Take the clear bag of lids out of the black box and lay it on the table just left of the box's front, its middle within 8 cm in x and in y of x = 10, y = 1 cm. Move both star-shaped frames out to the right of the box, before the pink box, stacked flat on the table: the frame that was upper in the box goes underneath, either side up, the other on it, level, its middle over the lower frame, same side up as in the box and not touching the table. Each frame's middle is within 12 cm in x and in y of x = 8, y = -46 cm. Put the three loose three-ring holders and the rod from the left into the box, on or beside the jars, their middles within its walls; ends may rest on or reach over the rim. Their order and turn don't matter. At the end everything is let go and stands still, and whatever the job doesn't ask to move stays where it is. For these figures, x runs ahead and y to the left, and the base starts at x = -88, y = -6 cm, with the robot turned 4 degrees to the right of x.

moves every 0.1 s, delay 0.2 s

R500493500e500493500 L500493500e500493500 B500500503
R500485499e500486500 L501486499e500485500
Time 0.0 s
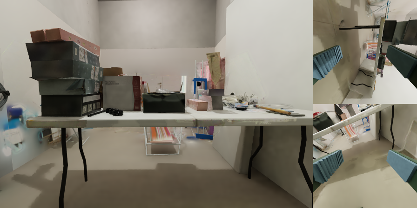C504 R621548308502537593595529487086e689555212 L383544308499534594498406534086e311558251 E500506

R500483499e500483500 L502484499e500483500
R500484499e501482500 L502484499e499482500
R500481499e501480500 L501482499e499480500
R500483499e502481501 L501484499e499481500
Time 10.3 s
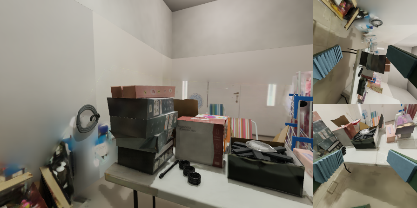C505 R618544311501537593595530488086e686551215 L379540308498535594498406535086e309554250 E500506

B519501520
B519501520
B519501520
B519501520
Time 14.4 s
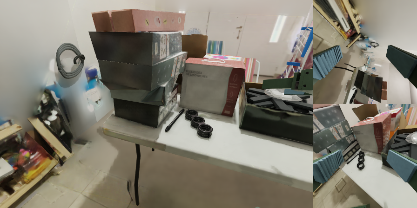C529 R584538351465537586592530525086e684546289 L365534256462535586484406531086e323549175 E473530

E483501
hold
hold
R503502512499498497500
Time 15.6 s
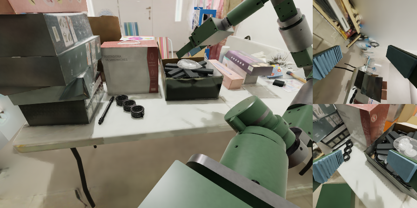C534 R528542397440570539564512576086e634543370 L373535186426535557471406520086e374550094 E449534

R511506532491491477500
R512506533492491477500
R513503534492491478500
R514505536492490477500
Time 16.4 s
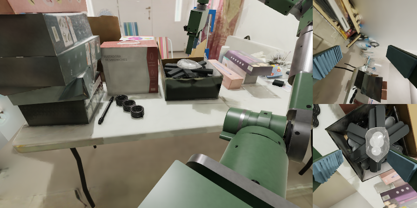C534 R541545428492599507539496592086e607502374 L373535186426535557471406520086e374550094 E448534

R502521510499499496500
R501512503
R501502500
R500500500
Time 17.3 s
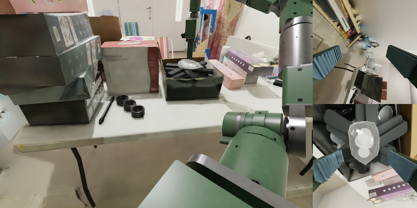C534 R544555438505600503534495594086e597501379 L373535186426535557471406520086e374550094 E448534

R501524500
R500513500
R500505500500500501460
R500501500500500500460
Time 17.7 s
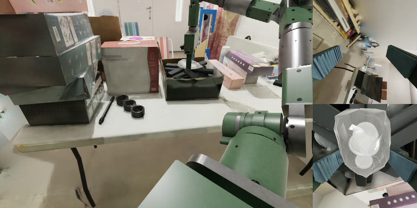C534 R544567438506600503534496594086e600505381 L373535186426535557471406520086e374550094 E448534

R500500500500500500460
R500500500500500500460
R500500500500500500460
R500500500500500500460
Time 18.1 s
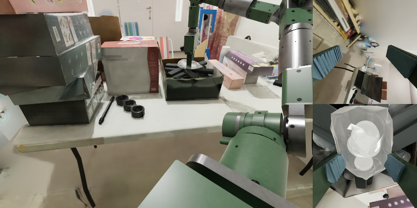C534 R544568438505600503534496594063e601506381 L373535186426535557471406520086e374550094 E448534

R500488500
R500477500
R499474500
R500474500
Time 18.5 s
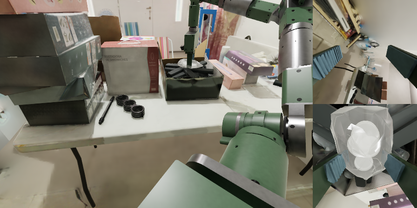C534 R545564438506600503535495594063e600505381 L373535186426535557471406520086e374550094 E448534

R500485500
R499496500
hold
hold
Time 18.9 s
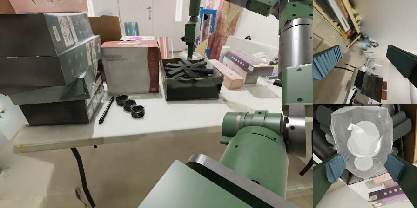C534 R544557438506600503535495594063e598502380 L373535186426535557471406520086e374550094 E448534

hold
R495499488500501500490
R489498475500503500490
R481497460500507501490
R476497448500510501490
R474499443499512501490
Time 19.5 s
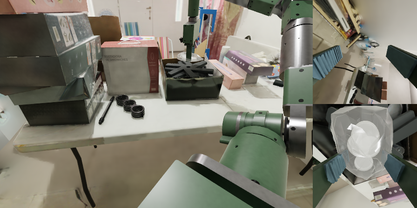C534 R541557431506600503539495592063e599501378 L373535186426535557471406520086e374550094 E448534

R473500443499514502490
R472503444500515502490
R471506445500517501490
R469516449500517501490
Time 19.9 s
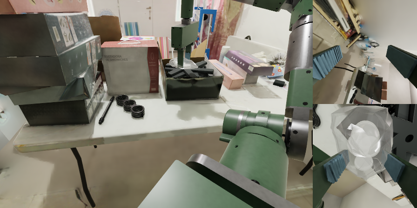C534 R529557406504600500557497582063e600497374 L373535186426535557471406520086e374550094 E448534

R468524454500516501490
R471538465500515501490
R475550475500514501490
R483556485499511501490
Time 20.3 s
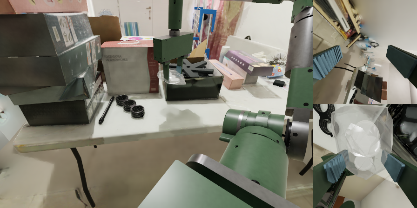C534 R515565385501600500577499564063e595491371 L373535186426535557471406520086e374550094 E448534

R490558494499509501490
R495546498500505500490
R499533499
R500521500
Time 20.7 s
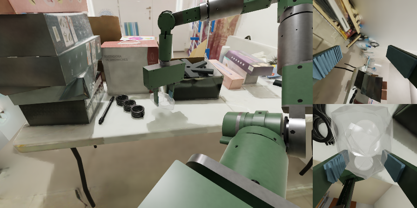C534 R508591379500600499586500551063e587491375 L373535186426535557471406520086e374550094 E448534

R501512500
R500505500500501500523
R500501500500501500523
R500500500500500500516
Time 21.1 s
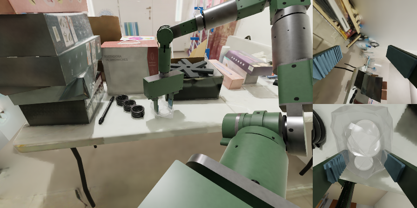C534 R508596379500600500586500551069e584492377 L373535186426535557471406520086e374550094 E448534

hold
hold
hold
hold
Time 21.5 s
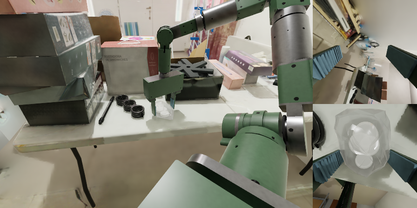C534 R508596379500600500586500551086e585492377 L373535186426535557471406520086e374550094 E448534

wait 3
R500488500
R500476500
R504462502500501500468
R509452504500503500468
R517451513501505500484
R524453520502507500500
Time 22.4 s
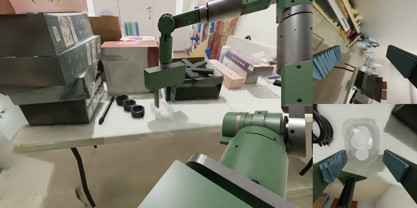C534 R510585380501600499587500549064e588491374 L373535186426535557471406520086e374550094 E448534

R527459528501509500500
R529465534501510499500
R530472539501511499500
R530478542502510499500
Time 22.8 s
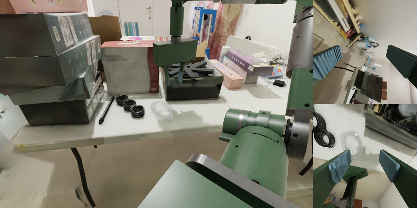C534 R520566389501600501592498539055e598490369 L373535186426535557471406520086e374550094 E448534

R531484544502509499500
R530487545501509499500
R527492541500507499500
R523495538500505499500
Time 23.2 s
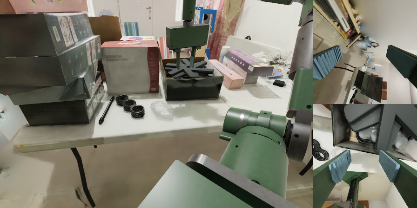C534 R533557407503600503597496525055e602493368 L373535186426535557471406520086e374550094 E448534

R513507521
R504517507
R501511502
R501503500
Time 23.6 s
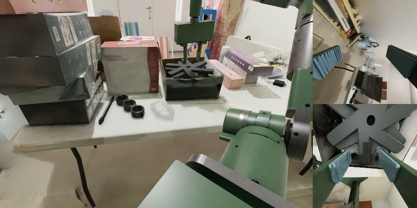C534 R541557420505600503598495519054e603495370 L373535186426535557471406520086e374550094 E448534

hold
hold
hold
R499511501
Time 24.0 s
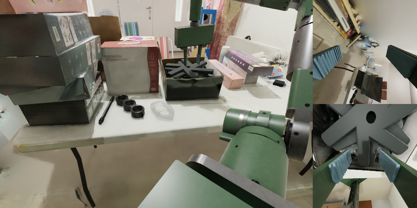C534 R542560420505600502598494519054e604497372 L373535186426535557471406520086e374550094 E448534

R499522501500498500500
R500524501
R500524501
R500517500
R500510499
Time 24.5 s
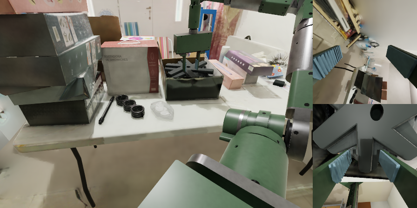C534 R541568421505600503598495521054e605499373 L373535186426535557471406520086e374550094 E448534

R500504500500500501460
R500501500500500500460
R500500500500499500462
R501500500500500500466
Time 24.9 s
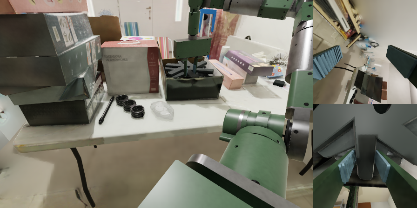C534 R541572421505600503598495521034e606501374 L373535186426535557471406520086e374550094 E448534

R501499500500500500466
R500499500500500500466
R500488500
R500476500
R500473500
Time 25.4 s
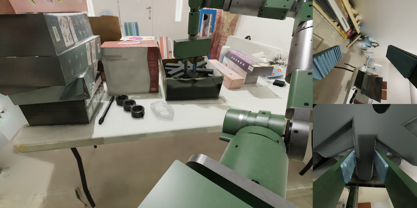C534 R542571421505600502598494521034e606500374 L373535186426535557471406520086e374550094 E448534

R500475500
R500486500
R500496500
hold
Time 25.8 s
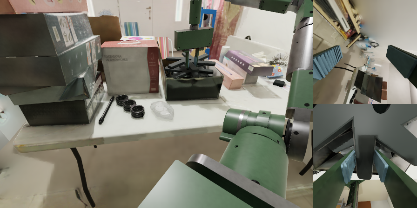C534 R542562421505600503598494520034e604498372 L373535186426535557471406520086e374550094 E448534

hold
R508498491
R516497481500499500490
R527496469500498501490
R536495459
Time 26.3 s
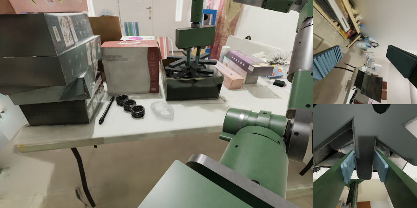C534 R544561418505600503598495521034e608499370 L373535186426535557471406520086e374550094 E448534

R539494456500498501490
R539495455500496501490
R539494456500497502490
R539495456500497502490
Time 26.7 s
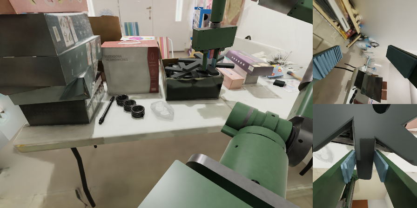C534 R559559400504600503597495525034e624507361 L373535186426535557471406520086e374550094 E448534

R540497457500496502490e535525463
R541499457500496502490e533521455
R544504459500497501490
R545510462500497501490
